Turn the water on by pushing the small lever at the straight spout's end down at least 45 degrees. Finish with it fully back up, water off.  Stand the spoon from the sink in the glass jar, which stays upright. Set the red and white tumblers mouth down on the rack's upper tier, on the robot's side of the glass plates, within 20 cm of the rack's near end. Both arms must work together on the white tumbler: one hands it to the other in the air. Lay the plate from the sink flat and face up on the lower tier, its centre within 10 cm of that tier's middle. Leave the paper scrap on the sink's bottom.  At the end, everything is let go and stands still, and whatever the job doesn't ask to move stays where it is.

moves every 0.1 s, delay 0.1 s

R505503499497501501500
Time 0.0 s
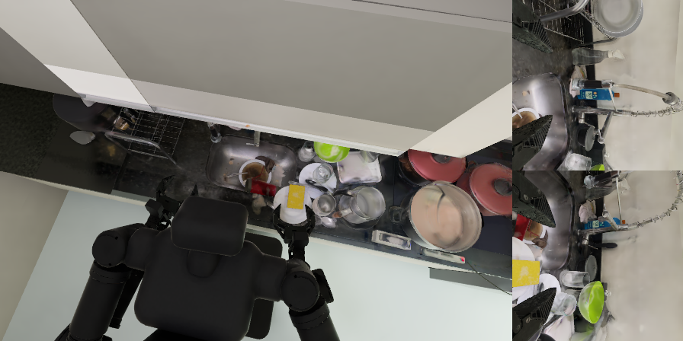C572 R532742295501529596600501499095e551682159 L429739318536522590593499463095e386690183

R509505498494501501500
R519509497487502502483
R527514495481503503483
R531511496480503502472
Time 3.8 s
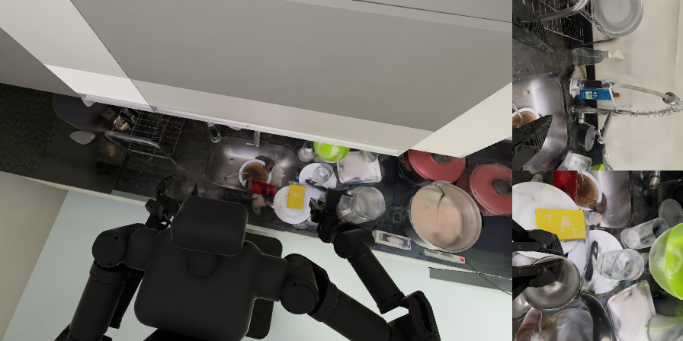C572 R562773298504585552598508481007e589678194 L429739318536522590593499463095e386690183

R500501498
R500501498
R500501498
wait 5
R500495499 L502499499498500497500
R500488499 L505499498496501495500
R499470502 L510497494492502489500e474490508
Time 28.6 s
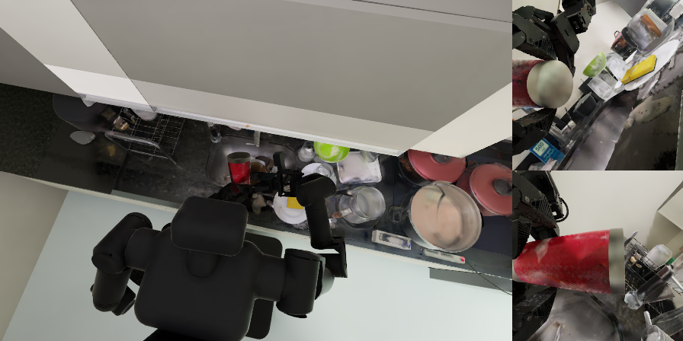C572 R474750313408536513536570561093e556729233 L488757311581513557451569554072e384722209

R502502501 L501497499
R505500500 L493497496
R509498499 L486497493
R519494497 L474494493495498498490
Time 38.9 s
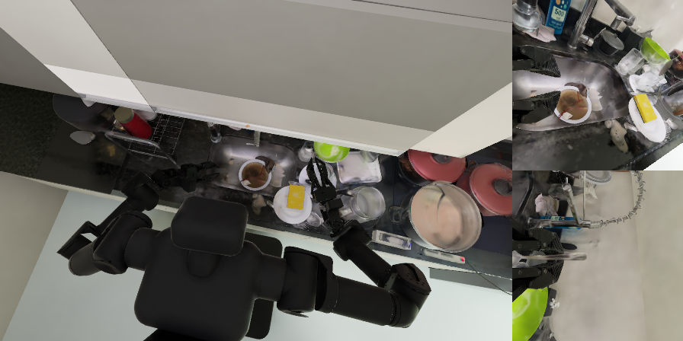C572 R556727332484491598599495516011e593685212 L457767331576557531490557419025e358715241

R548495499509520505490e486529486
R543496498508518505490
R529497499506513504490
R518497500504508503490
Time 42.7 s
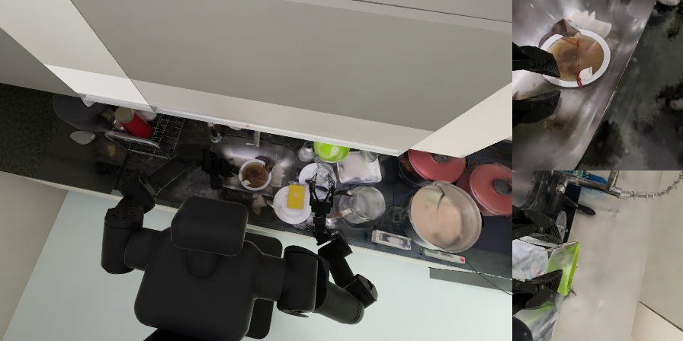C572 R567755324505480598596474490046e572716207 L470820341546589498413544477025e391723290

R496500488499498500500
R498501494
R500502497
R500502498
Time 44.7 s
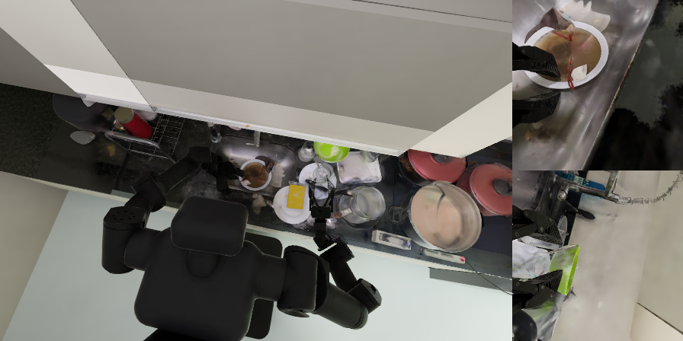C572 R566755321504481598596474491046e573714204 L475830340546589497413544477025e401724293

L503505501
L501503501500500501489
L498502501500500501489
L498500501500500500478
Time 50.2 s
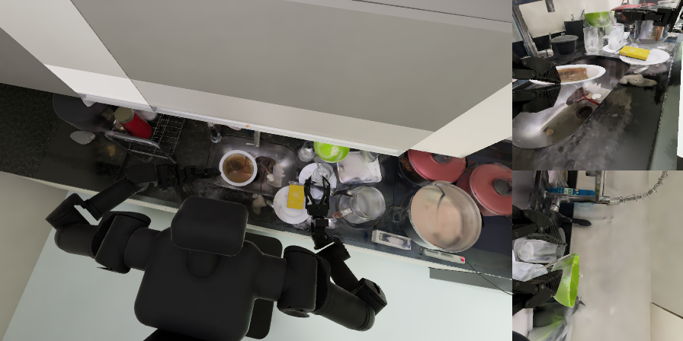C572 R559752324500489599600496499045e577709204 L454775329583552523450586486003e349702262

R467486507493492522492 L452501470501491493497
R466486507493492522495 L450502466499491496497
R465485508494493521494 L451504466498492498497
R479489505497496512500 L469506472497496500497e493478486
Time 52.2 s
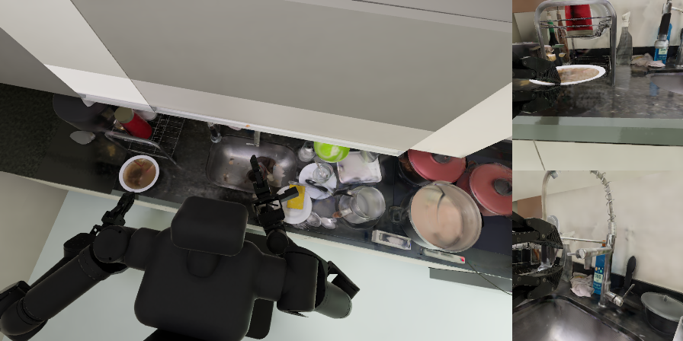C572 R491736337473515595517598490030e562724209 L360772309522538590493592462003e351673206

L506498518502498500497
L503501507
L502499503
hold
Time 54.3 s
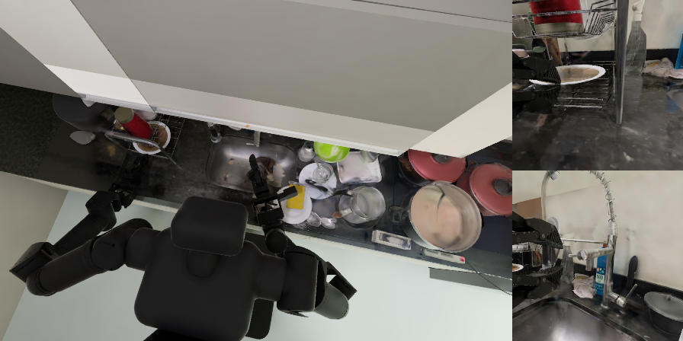C572 R491736338473515595515598489030e559725209 L369772354519540590494592461003e345692230

R494500514 L508502542499500501497
R491501519 L507503542498500501497
R491500521 L507503539498501501497
R492500521 L506505537
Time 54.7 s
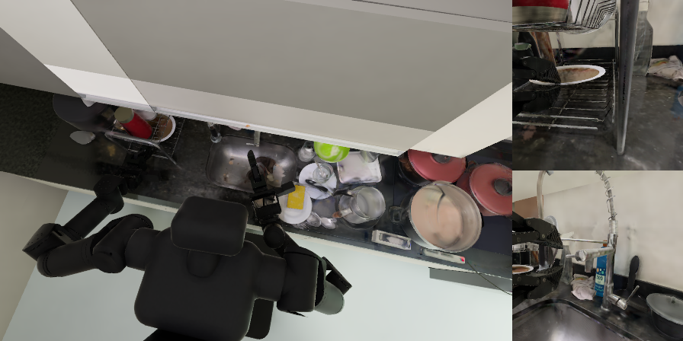C572 R489736343473515595514598488030e556728213 L373775370518543588493590457003e345698243

R494501519 L505508527498500501497
R495501516 L504511519497500500497
R496501514 L501511510
R496501513 L500511504
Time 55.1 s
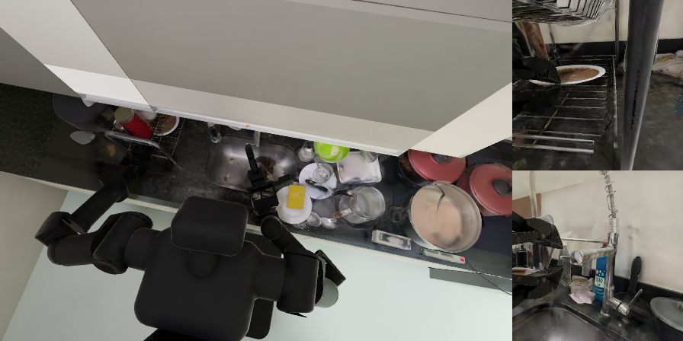C572 R486737351473515595514598488030e553731219 L374779380518546587493589455003e347703251

R497501508501500500470 L501508500
R499500503501500500470 L500502501
R499500501500500500480
R499499500500500500495
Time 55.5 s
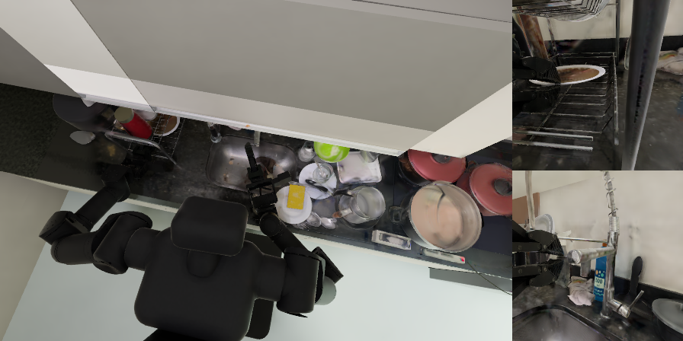C572 R486737352473515595514598489006e552731220 L374781380518546587493589454003e348704252

R499499500500500500494
R499499501501499500494
hold
hold
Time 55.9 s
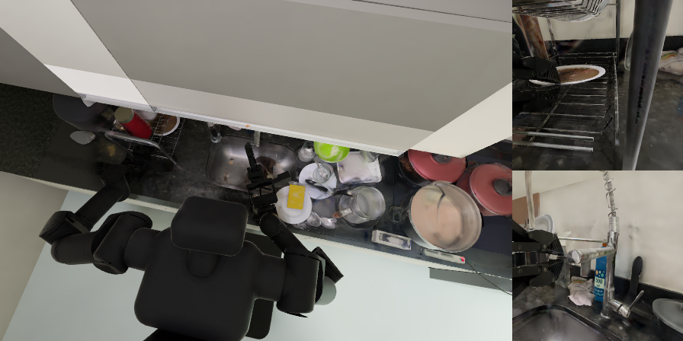C572 R486737352473514595514598489007e552731220 L374781380518546587493589454003e348704252

hold
hold
R500501500499499493494 L501500500499500501519
R500503500498499488494 L501499499499500501519
R501504500497498484494 L500496497499500500516
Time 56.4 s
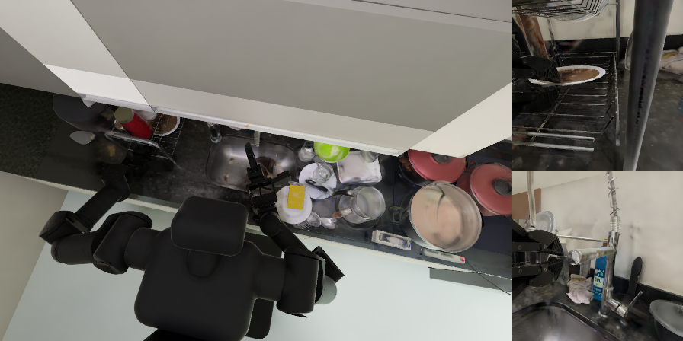C572 R486738352474518595522597487007e553731222 L375781380518546587492589454015e348704252

R501504500497498481494 L498497494499500500507
R502504500497497479494 L496494487
R502505499497497477494 L495492481
R503504499497497476494 L493488468
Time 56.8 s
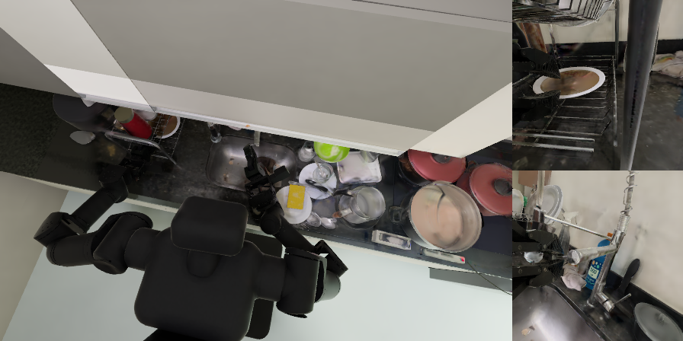C572 R487742352479531593551584483007e557729228 L374777377519546587492589455021e346699248

R503504499496497476494 L492486457
R504503499496497476494 L490487448
R504502500497497477494e503496517 L488487445
R504501500497497479494e501497516 L488489443498499501512
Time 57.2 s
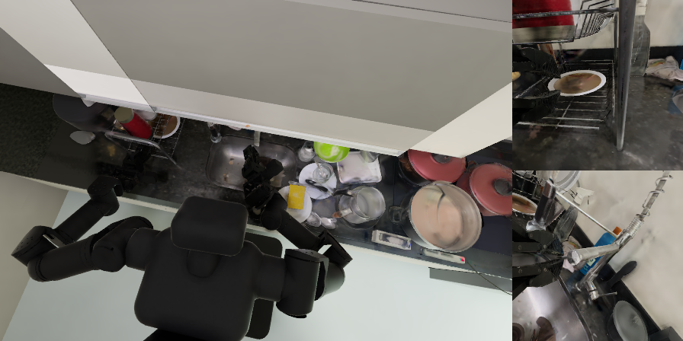C572 R489744351488542590575563481007e560727234 L371769362519545587492589455021e343691236

R503500500497498481494 L487490443498499501512
R503499500498498483494 L489494449498500500529
R502499500498498486494 L489497456498499500524
R500498500499498492494 L493499470498499500523
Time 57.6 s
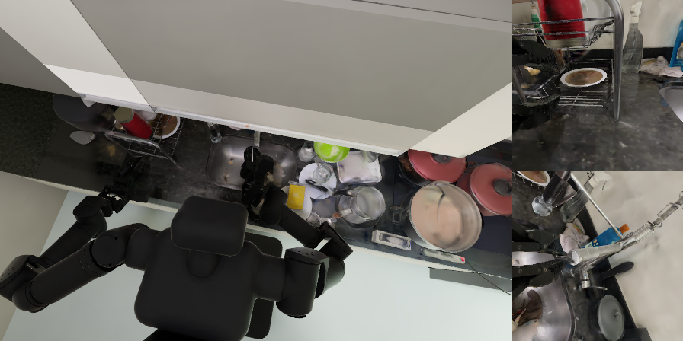C572 R492746351498549587590539480007e560726240 L367765342519546587492589455041e345682218

R498497501 L496501480499500500513
R498497501 L498501491499500501507
R498497501 L498503495
R498497501
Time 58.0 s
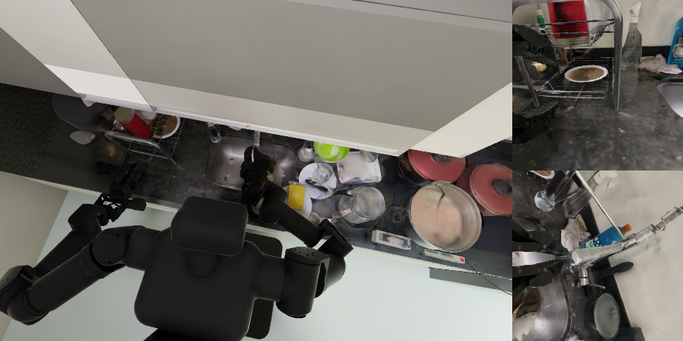C572 R492746351500550587592535480007e560725242 L366764335518546587492589454059e347679213

R498497501 L499502498
R498497501 L499502498
R498497501 L499502498
R498497501
R498497501
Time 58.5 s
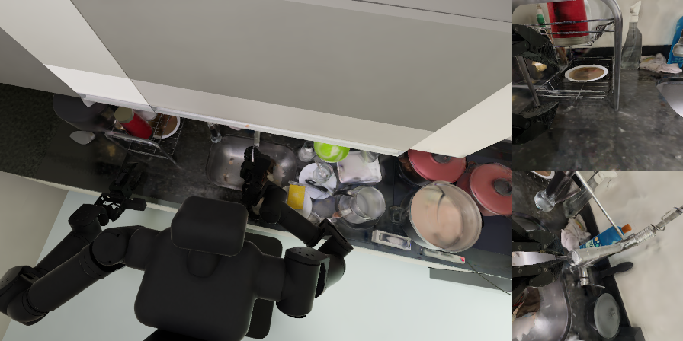C572 R492746351500550587592535480007e560725242 L366764335518547586492588454059e347678213

R498497501
R498497501
R498497501
R498497501
R498497501
R496496501502500506494
R494495502503501512494
R493495502504501517494
R493494502504501520494
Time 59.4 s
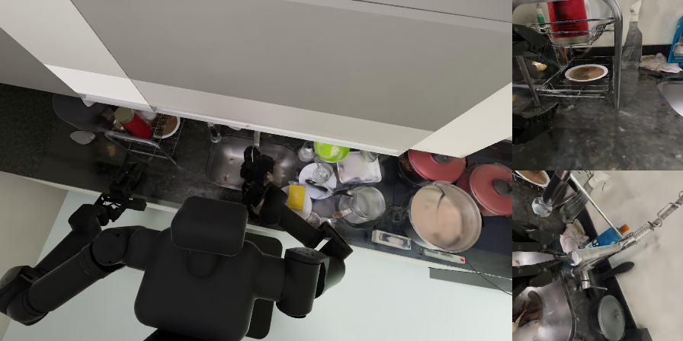C572 R491745351496547588587545480007e560726239 L365765335518547586492588453059e347678213

R493494501505501522494
R493494502505502523494
R494493501505502524494
R494493501505502525494
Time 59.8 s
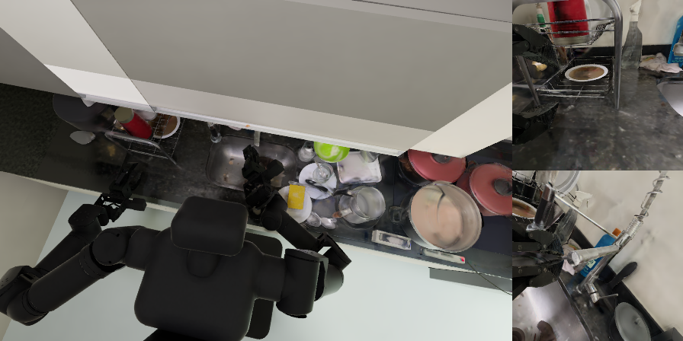C572 R488743352484538591567572482007e558728231 L365765335518547586492588453059e347678213

R495493501504502524494e484508477
R496493501504503524494e482508478
R497493501504503523494
R497494501503502520494
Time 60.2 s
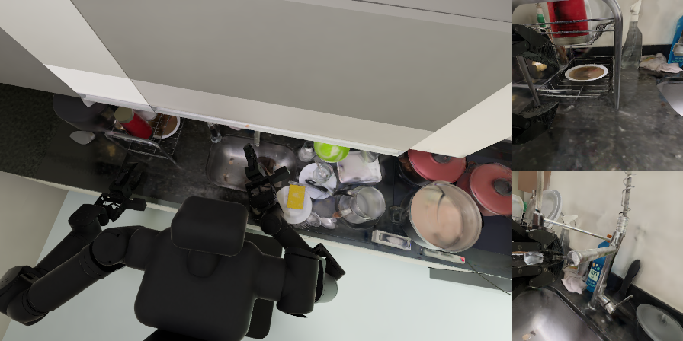C572 R486739352476524594536592486007e553731222 L365765335518547586492588453059e347678213

R498495501503501517494
R498496500503501515494
R499497500502501511494
R499497500501501508494
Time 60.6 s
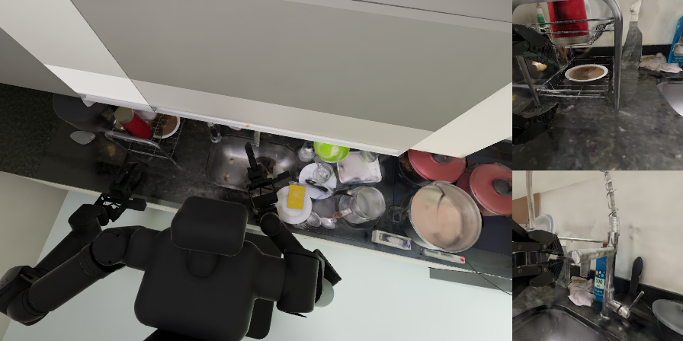C572 R486737353473514595513599489007e550732218 L365765335518547586492588453059e347678213

R499497500501501504494
R499497500
R499497500501500500522
R499497500501500500522
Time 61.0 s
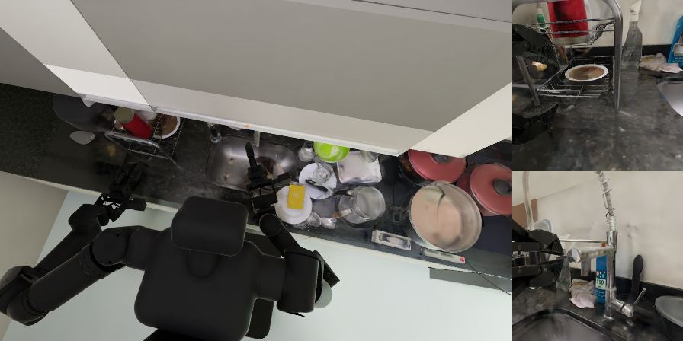C572 R486737353473512596508599490010e548732218 L365765335518547586492588453059e347678213

R499498500500500500518
R500500500500500500507
hold
hold
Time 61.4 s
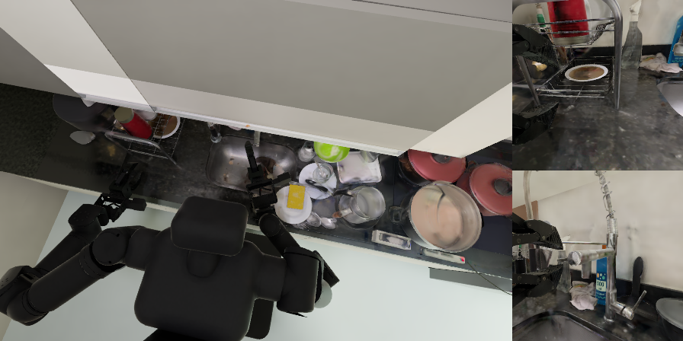C572 R486736353473511596507599491027e548732217 L365765335518547586492588453059e347678213

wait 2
R501501495
R502500491
R505498478499499500506
R509497467499499500506
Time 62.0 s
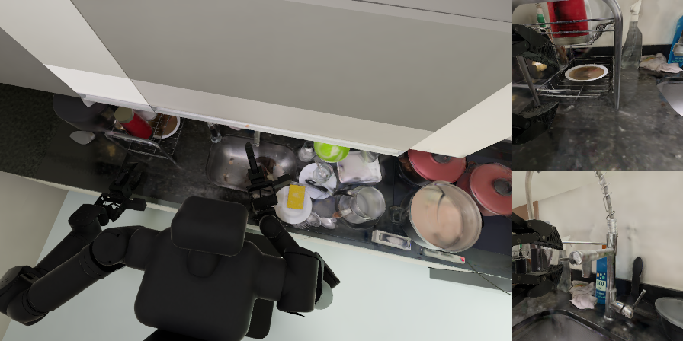C572 R486736350473511596508599490028e549731215 L365765335518547586492588453059e347678213

R511498461500500500521e513485462
R511498460500500500518e512483461
R508501469498500500518
R505501480499500500510
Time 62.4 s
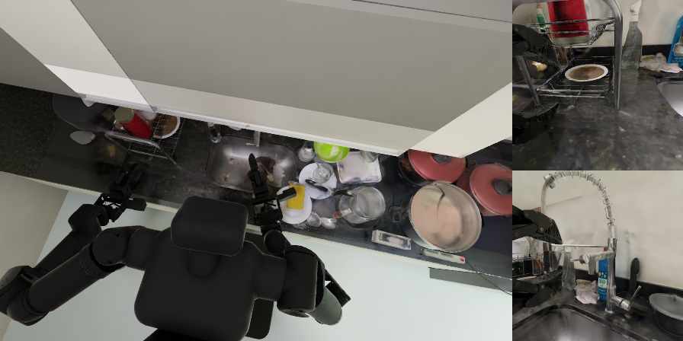C572 R490734336473511596507599491047e554726203 L365765335518547586492588453059e347678213

R503500491500500500506
R502501497
hold
hold
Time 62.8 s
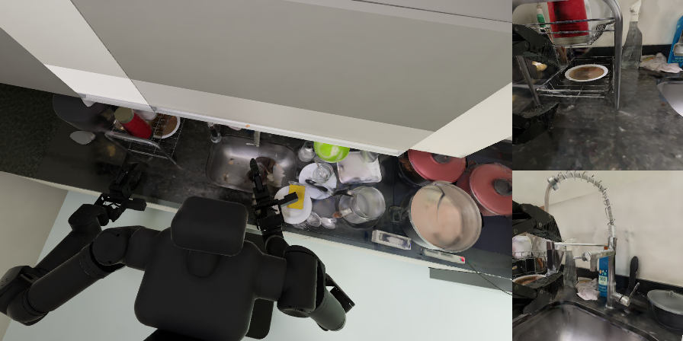C572 R491734332473511595508599490054e556724199 L365765335518547586492588453059e347678213

hold
hold
hold
hold
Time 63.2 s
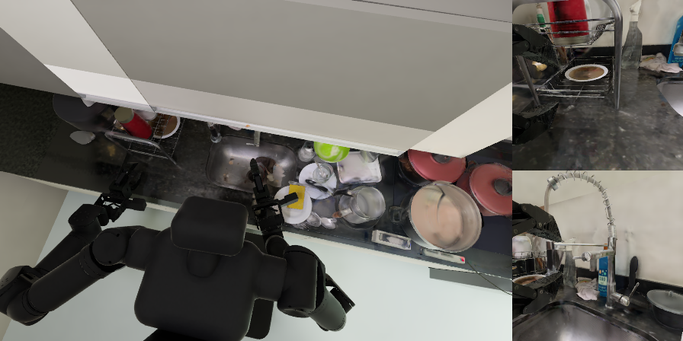C572 R491734332473511596508599490054e556724199 L365765335518547586492588453059e347678213

hold
hold
hold
hold
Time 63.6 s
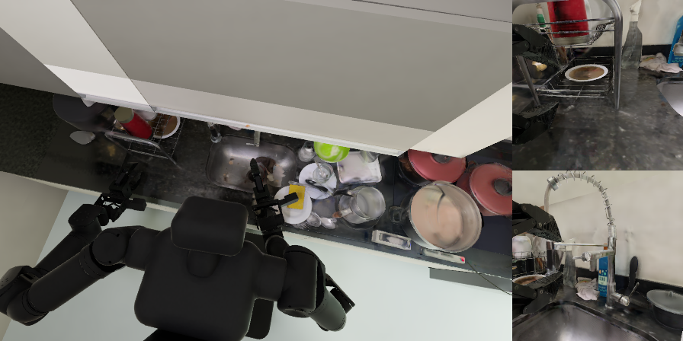C572 R491734332473511596508599490054e556724199 L365765335518547586492588453059e347678213

hold
hold
hold
hold
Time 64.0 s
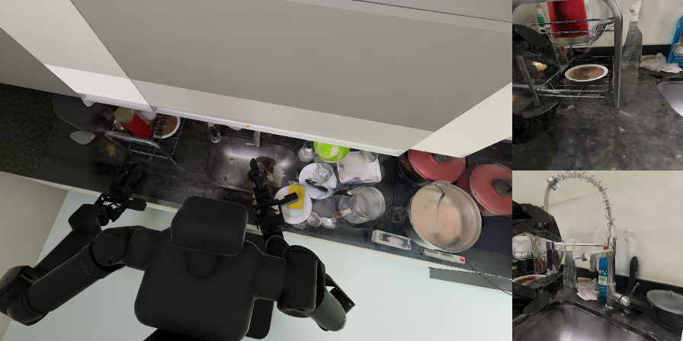C572 R491734332473511596508599490054e556724199 L365765335518547586492588453059e347678213

done
